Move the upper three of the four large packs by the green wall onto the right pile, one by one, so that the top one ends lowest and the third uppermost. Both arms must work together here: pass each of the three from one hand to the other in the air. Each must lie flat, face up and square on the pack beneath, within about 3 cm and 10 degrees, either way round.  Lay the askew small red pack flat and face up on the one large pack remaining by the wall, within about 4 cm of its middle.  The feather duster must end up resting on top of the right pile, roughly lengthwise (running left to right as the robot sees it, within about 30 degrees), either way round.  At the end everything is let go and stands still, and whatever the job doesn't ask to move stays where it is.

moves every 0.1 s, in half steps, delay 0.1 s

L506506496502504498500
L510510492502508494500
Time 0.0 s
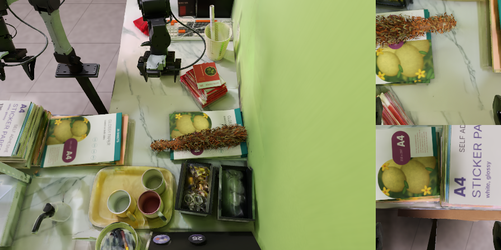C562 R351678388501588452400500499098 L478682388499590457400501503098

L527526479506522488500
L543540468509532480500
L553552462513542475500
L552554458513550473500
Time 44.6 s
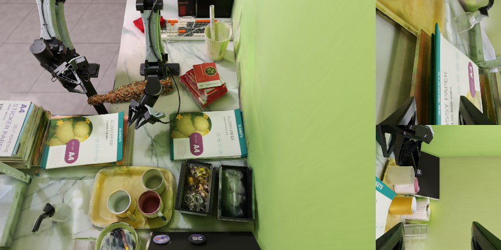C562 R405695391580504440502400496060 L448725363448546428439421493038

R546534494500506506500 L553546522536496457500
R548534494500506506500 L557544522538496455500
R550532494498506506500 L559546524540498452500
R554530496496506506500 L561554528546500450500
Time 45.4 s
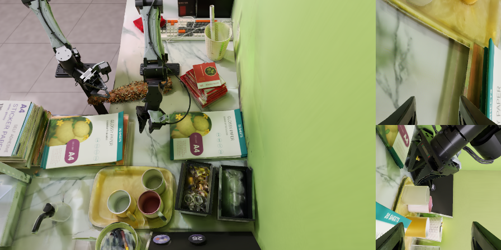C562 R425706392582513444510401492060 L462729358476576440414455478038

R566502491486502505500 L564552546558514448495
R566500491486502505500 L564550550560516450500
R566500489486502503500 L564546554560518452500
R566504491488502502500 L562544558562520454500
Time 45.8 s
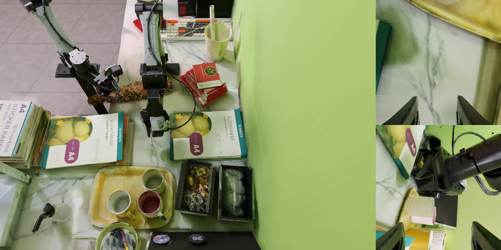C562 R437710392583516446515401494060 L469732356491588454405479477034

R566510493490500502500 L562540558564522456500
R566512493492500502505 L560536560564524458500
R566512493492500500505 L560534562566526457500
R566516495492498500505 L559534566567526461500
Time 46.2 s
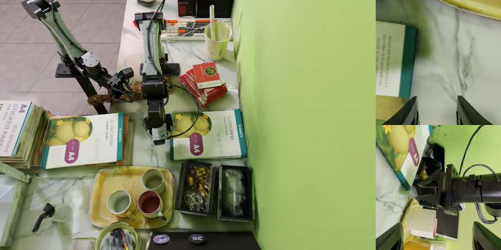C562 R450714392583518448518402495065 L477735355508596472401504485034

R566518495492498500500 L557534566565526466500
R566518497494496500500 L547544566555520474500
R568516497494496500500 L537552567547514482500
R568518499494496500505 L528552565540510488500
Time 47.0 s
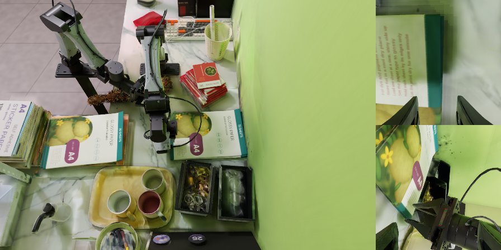C562 R468721391586520452521402497071 L483744355518597485402517495034

R532512503496498500500 L512534556528502497500
R528512503 L510534558528504497500
R522512503 L510532558530504497500
R516510503 L510530558530504497500
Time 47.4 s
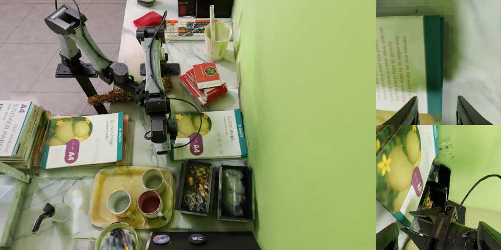C562 R473723391586520453521402498071 L483745355518597484402518495034

R516508503496500502500 L510530558530502497500
R516508503 L510528558530502497500
R520510503496498502500 L510528558530502497500
R516516503 L510528560530502497500
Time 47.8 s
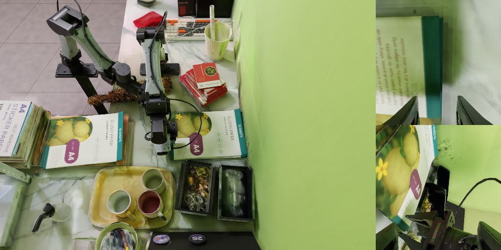C562 R475722391586519453521402499071 L483746355518597484402518495034

R510520506 L510526560530502497500
R504516506 L508526560530502497500
R502514506 L508524562530502497500
R502512506 L508524562530502497500
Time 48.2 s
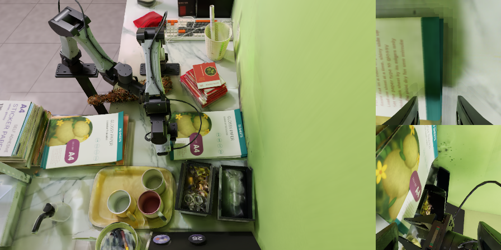C562 R476723391586519454521402499071 L484747355519597484402518495034

R502512506 L508522558528502499500
R502512506 L506514550524502499500
R500508504 L504510544522502499500
L502510542520500501500
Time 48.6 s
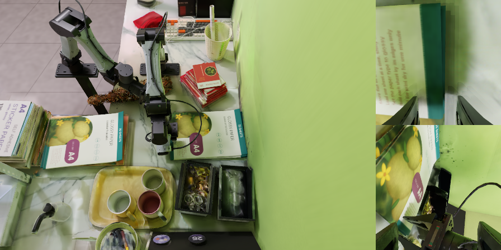C562 R476725392586520454523403499071 L484748357520597488402520497034

L502510540518500501500
L499510536516498501500
L499510534516498501500
L499510532514498503500
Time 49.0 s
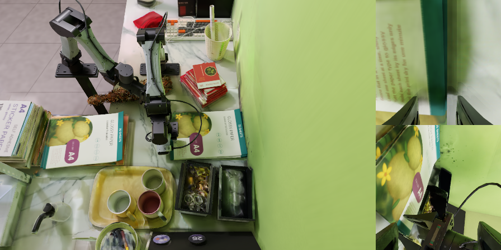C562 R476724391586520454522403500071 L485748358521597490402521498034

L497510530514498503500
L497508524510498504500
R498504500 L495508520510498504500
R498504500 L495508518508500504500
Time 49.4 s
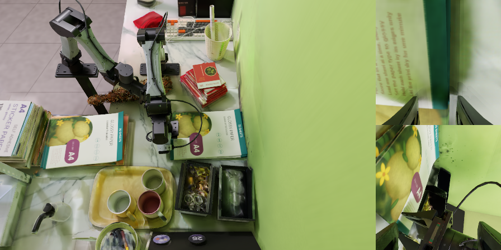C562 R476724391586520454522402500071 L485748359521597492402521498034

L495508518508498504500
L495508514506500504500
L494508512506500504500
L494508512506500504500
L494508512506500504500
L494508512506500502500
L494508512506500502500
L494508512506500502500
L494508512506500504500
L494508512506500504500
L494508512506500504500
L498504512506500506500
L502498512506500508500
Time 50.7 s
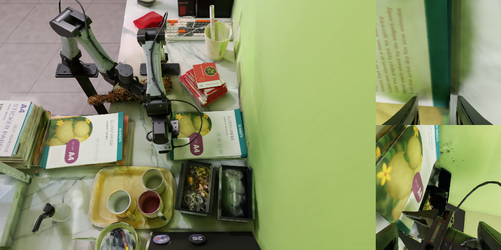C562 R476725392586520454522403500071 L485748360521598493402521498034

L510498510504500508500
L514496503502500506500
L518496495
L520496493
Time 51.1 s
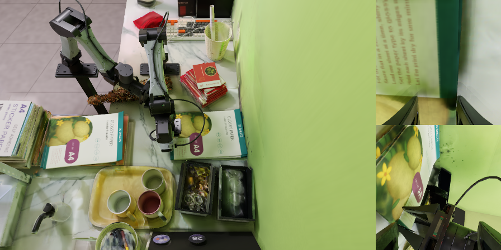C562 R476725392586520454522403500071 L487748363517598497401517498034

L526496491
L532496491496502496500
L538496489496500490500
L541496484493500486500
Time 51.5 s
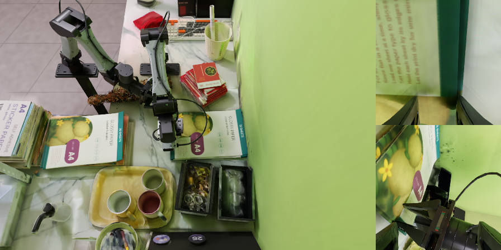C562 R476725392586520454522403500071 L488748364515599498401515499034

L547490484493500484500
L552484486493500482500
L554466486493500484500
L553448484493500484500
L553428476489498484500
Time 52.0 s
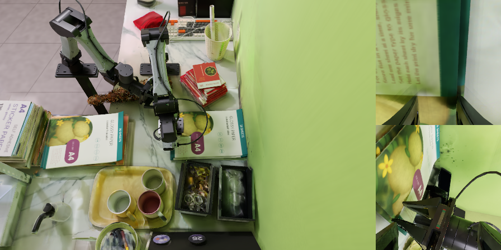C562 R476725392586520454522403500071 L489748367514599503401514501034

L551408460481498485500
L555398460481498483500
L557392462479498483500
L555404462477498483500
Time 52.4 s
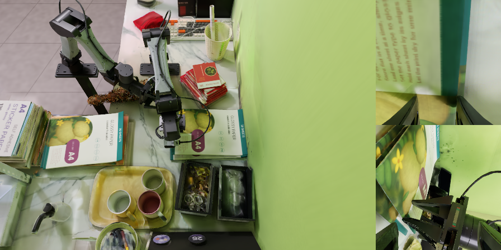C562 R476725392586520454522403500071 L490741367510599506401510502034

L551418462475496481500
L547432460475496481500
L545438460475496479500
L545440460475496479500
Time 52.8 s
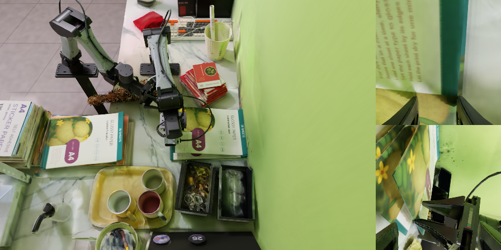C562 R476725392586520454522403500071 L490737367509599507400508502034

L545444460475496479500
L543446460473496479500
L543446460473498479500
L543448460473498479500
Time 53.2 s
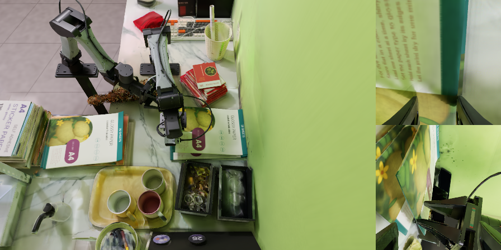C562 R476725392586520454522403500071 L490737367509599507400508501034

L543448460475498479500
L541454462477496481500
L539466464479498481500
L535484469483498483500
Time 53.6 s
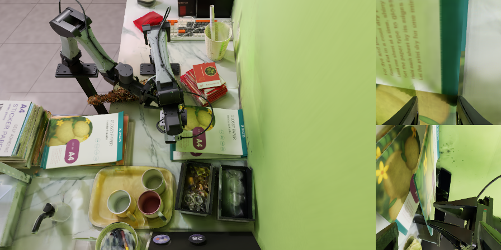C562 R476725392586520454522403500071 L491731366510599502400510501034

L533498471487498484500
L531504471489498484500
L531504471489498484500
L531504471489498484500
L531506471489498484500
L531506471489498484500
L531504471489498484500
L531506471489498484500
L531504471489498484500
L531506471489498484500
L500500500500500500500
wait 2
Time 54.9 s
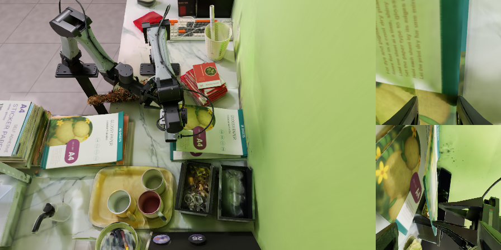C562 R476725392586520454522403500071 L491730366510599501401510500034

L500502496
L500504494
L500504494
R512504498 L500504494
R522508495500500502500 L500504494
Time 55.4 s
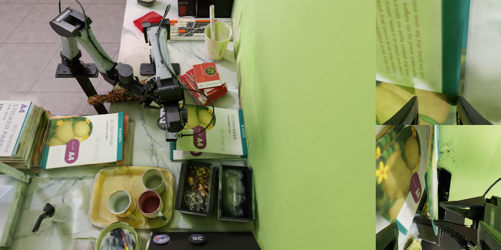C562 R476725392586520454523403500071 L491729367510599501401510500034

R544514488500502504500 L500504494
R561510486500502504500 L500504494
R567506479 L500504494
R561506474 L500504494
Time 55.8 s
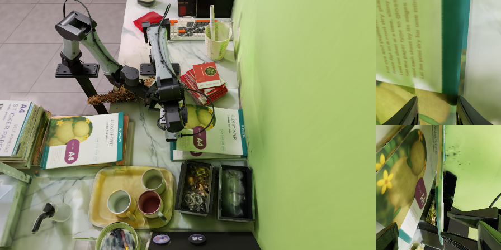C562 R484729390586523454525403499071 L491729367510599501401510500034

R555506468 L500504494
R557502466 L500502494
R555496468 L500502494
R553490470 L500504496
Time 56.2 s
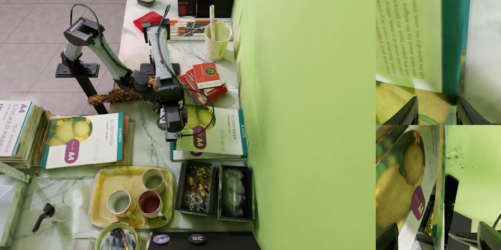C562 R493731385586523454525403499071 L491729366510599501401510500034

R535492481 L500502498
R522494489 L500504498
R508496498500502502460 L502504500
R508496498498502500460
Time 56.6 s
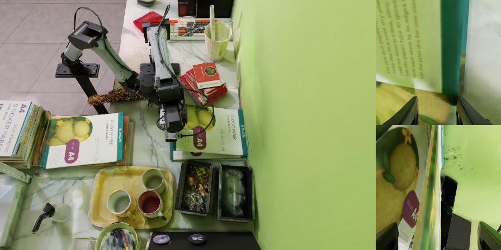C562 R496731383585524453526403498054 L491729366510599500401510501034

R508492498498502498460
R508488500498500498468
R508488500498500498477
R506488500498500498495
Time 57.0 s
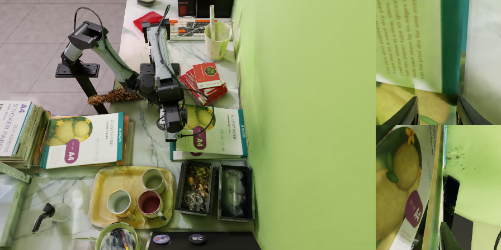C562 R496731383585524453527404498006 L491729366510599500401510501034

R506488498498500498495
R506488500498500498495
R506488500 L494500500
R506488498 L486498501
R506488500 L476480501494500500500
R506490500 L466462501488500500500
R502486498498500496495 L472434503474500505506
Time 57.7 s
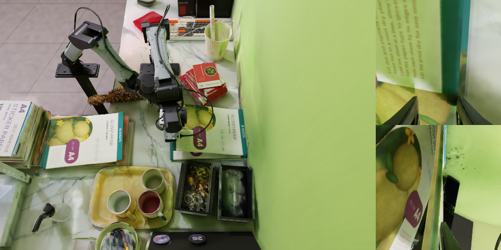C562 R497731383585524453527404498006 L491728365514599499401514501034

R498482498498500494495 L476412511466500509506
R496482498498500492495 L465432531479502517500
R482466499497498484495 L453448538483504529505
R468450497499500474495 L441466534485506537505
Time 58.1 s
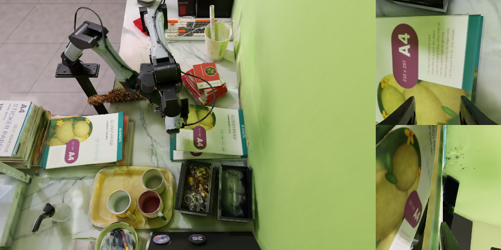C562 R497730383585523452526403499006 L496711361523594474403522492041

R450440500499500468495 L429478527484504551505
R438424498499500464495 L417476519480504559500
R422408497497500466495 L408478512478504565500
R414392497495500466495 L404484510480506565500
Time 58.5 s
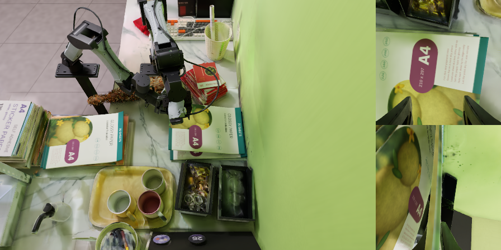C562 R489731384586519453520402495006 L497704361517590460402512485045

R428388499493498468495 L406494512486508561500
R428380501489498466495 L406494512488510560505
R426374505487496466495 L406492512486510561505
R428370511485496467495 L408492514486510559500
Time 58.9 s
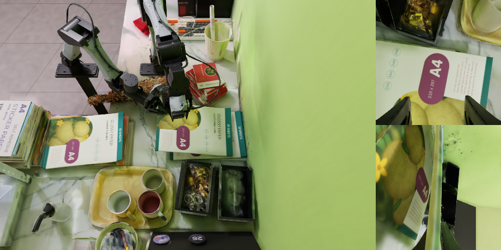C562 R477730384585521452519402491006 L494700359507586449402496481050

R424364509483494465495 L406486512484510559500
R424360509481494463495 L406480510482510559500
R428366511479494465495 L408482508484512557500
R424370507479494467495 L410482507482512557505
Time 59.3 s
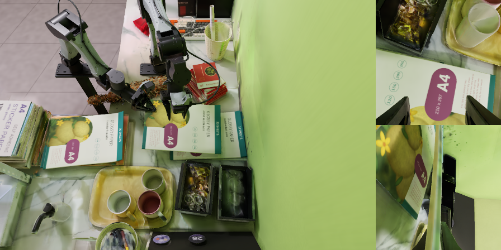C562 R464724384585520451516402489006 L491696358499579438404481478050

R422374505477492467495 L410482507482514557505
R424382503479492469495 L412484509484514555500
R420388501479492471495 L412480507482516555500
R420392503477492473495 L412478505480516555500
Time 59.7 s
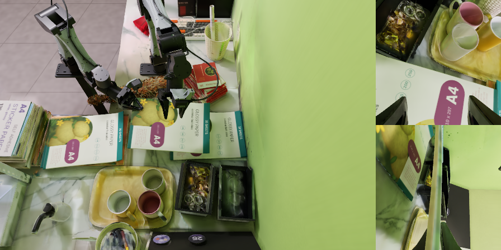C562 R452719382585516450512401489006 L489692356493569428409467477054

R434400509477490475495 L414484507484518551500
R432406511479490477495 L416484509486518553500
R428410511479488479495 L416482509484520553500
R443418514479488481495 L420490513490522546500
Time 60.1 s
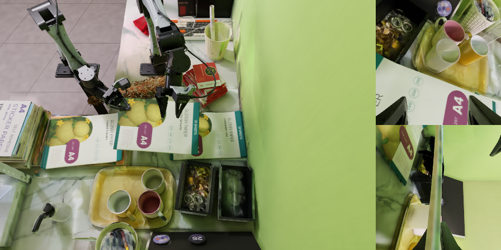C562 R441714379585513449508401489006 L486688354488558420415453478054

R438422512479490483495 L419498517496526548500
R437428514481488485495 L417502521498530552500
R427430517481488487495 L415512527502534556500
R418430511482490489495 L411516533504538558500
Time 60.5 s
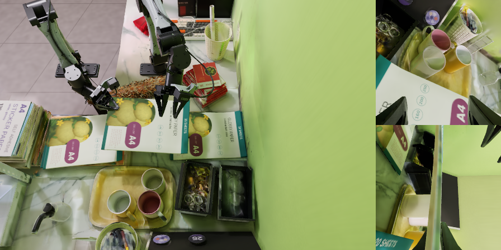C562 R430710377585510449505401490006 L485686354482551416422441481054

R422432511482490489495 L409512533504540560500
R428438513484486491495 L409510535502540560500
R432446513484486493495 L409510537502540560500
R432450513486484495495 L409508539502540560500
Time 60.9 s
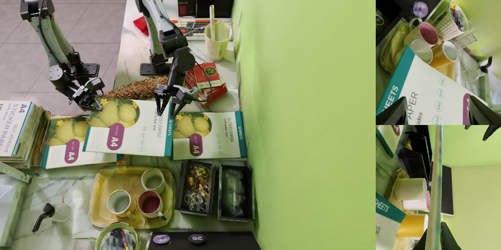C562 R416706373585507447503400491006 L482688355470545416433428485054

R432446511484486495495 L409502539502540558500
R432440507482486495495 L411498539502542558500
R432434505480486495495 L412498541502542560500
R432432503478484497495 L414498543502542560500
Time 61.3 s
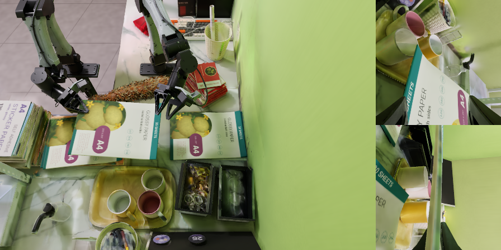C562 R403704370584506447501401490006 L479689355459537416446417490054

R428438503482484497495 L414502545502542562500
R430448503484484499495 L416498545500542560500
R452464508488484500495 L422494545500540550500
R460474510492486500495 L422502545500542550500
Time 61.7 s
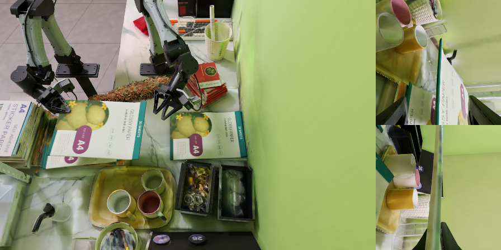C562 R390698366585502447499400495006 L476691357450526417463407493054

R466478511494486500495 L422508545500542550500
R472478513492488500495 L424514545502542546500
R480480511492492500495 L426518543504542542500
R493484514494492500495 L430518541503542538500
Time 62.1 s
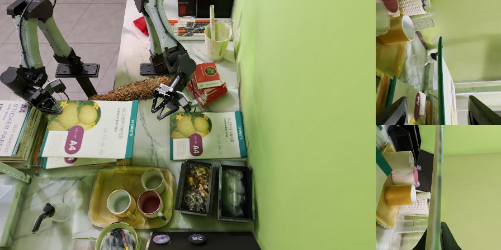C562 R386697366586501449499400495006 L473691358445514418477403498054

R499484516492492500495 L431530539505542536500
R499482514492492502495 L433536539509540534500
R496482512492494502495 L435530538509540528500
R496482512492496502495 L437526540509540524500
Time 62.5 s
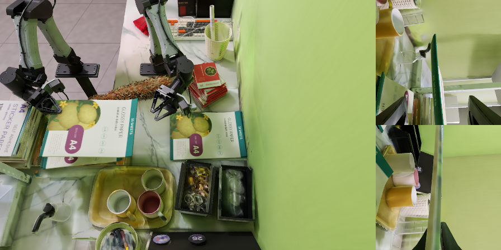C562 R386697366587501451498400495006 L472694358442506419488401502054

R496484510492496502495 L437530540509540522500
R500486510492498502495 L437540540513540524500
R502488508492498502495 L437544540515540521500
R502488506494500502495 L439536538515538517500
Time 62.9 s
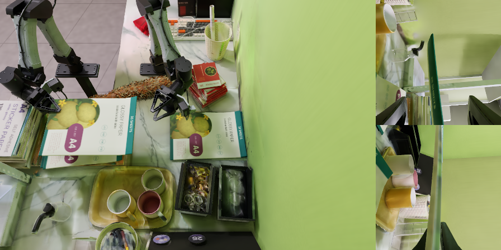C562 R385696367588501452499400496006 L471695359440499420495400505054

R500494504 L441530538514538511500
L441528536514536509500
L443534536516536509500
R500506498 L443538536518536509500
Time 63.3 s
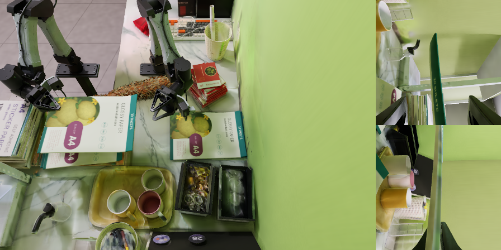C562 R386694368588500453500400499006 L471693359440496420496400507054

R500506498 L443542536520536507500
R500506498 L449540532518534507500
R498506498 L461528528514528505500
R498506498 L473518523510522504500
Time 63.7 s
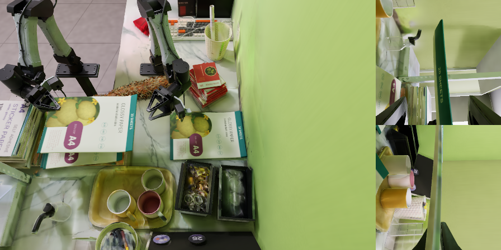C562 R386694368588500453500400499006 L466698361433499426500400501054

R500506498 L481510519506516502500
R500504498 L485502515502512500500
R500504498 L490498510500508500500
L494496506
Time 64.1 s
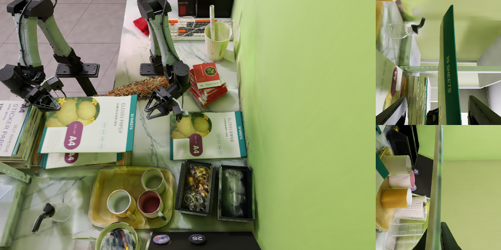C562 R386694368588500453500400498006 L464699363429500430502400498054

L498496504
L500496500
L502496500
L502494500
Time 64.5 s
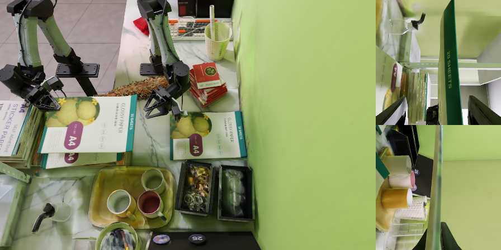C562 R386694368588501453500400498006 L463699364428500431502400498054

L502494500
L502494500
L502496500
L502496500
L502496500
L502496498
L502496498
hold
L494498496
L488498492500502500500
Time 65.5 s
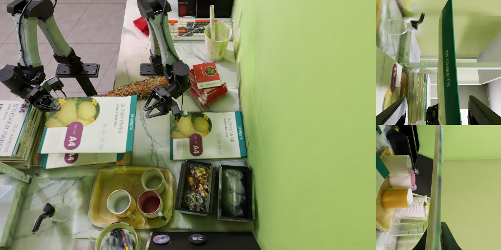C562 R386695368588501453500400498006 L463698364428500431501400499054

L469500483500504500500
L455500474502506502500
L447500466502506504491
L450500458504506504491
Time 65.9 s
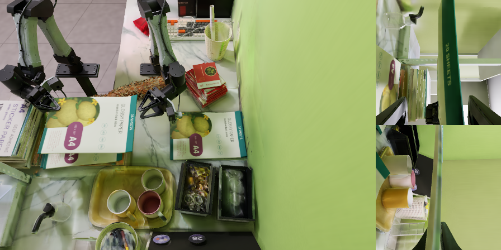C562 R386695368588501453500400498006 L455698363424500435501400498051

L466500459504502504492
L481500465
L495502474502496502460
L501502480502496502460
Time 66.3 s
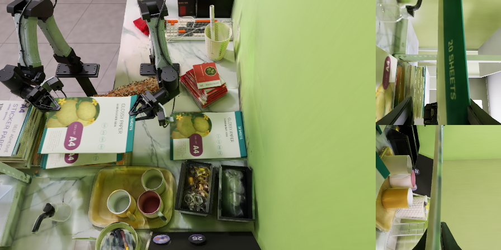C562 R386695368588501453500400498006 L450698360423500437502400498025

L503502482502498502475
L503506484504498502494
L503506484504498502494
L503506484504498502494
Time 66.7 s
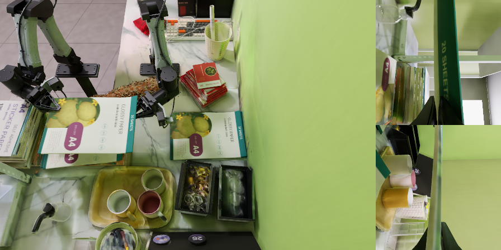C562 R386695368588501452500400498006 L450698359423499437502400499006

L503506486504498502494
L506506490504496502494
R500498502500498498540 L506504492504496502494
R500498504500498498540 L506504494504496502494
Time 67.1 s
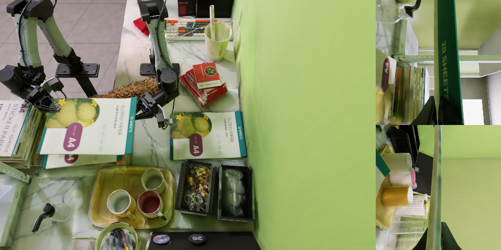C562 R385695367587500451500400499017 L450699358422500437502400498006

R497500518500504500535 L504500496
R491506530504508500508 L500488504
R484508547504516500507 L494482508492504498494
R480506553504520500500 L494482508492506498494
